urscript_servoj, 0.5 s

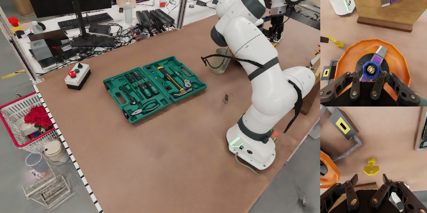R joints -13 8 36 -138 9 119 23, 327 -327 117, -46 3 -89, -9 -100 1, 83. L joints -5 70 -68 -83 36 112 89, 363 -66 113, -44 -19 -87, -38 92 -1, 55. Camera -51 1145 757, 46 -46 -76, -63 -77 8
servoj([-0.2328, 0.1342, 0.6311, -2.4020, 0.1621, 2.0838, 0.4007]) # right
rq_move(15) # right
servoj([-0.0931, 1.2153, -1.1863, -1.4522, 0.6298, 1.9610, 1.5527]) # left
rq_move(97) # left

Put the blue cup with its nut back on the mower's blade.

rq_move(14) # right
servoj([-0.0947, 1.2220, -1.1811, -1.4523, 0.6340, 1.9691, 1.5562]) # left
rq_move(196) # left
